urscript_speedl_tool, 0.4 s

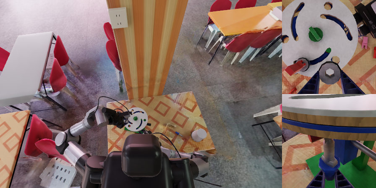R -38 1172 268, -69 25 68, 70 1 71, 15. L -136 979 289, 47 87 13, 26 1 -97, 33. Camera 1314, -2 88 48, 100 2 0

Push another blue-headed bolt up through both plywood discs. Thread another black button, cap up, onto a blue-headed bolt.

speedl(in_tool([0.000, 0.000, 0.000, 0.00, 0.00, 0.00]), a=5) # right
rq_move(255) # right
speedl(in_tool([0.035, 0.026, 0.022, -0.10, -0.01, 0.19]), a=5) # left
rq_move(255) # left
